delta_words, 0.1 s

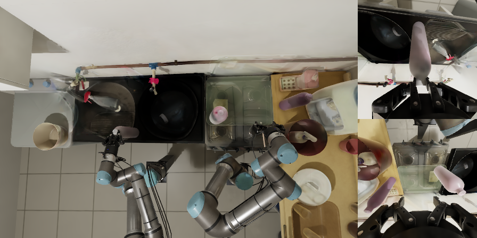R 376 1095 64, 1 88 48, -100 1 1, 88. L -502 1177 13, -5 58 82, -100 4 -9, 30. Camera 1531, -9 99 8, 100 9 0

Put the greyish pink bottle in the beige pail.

L up 14 near 1 tipaway 0 close 30
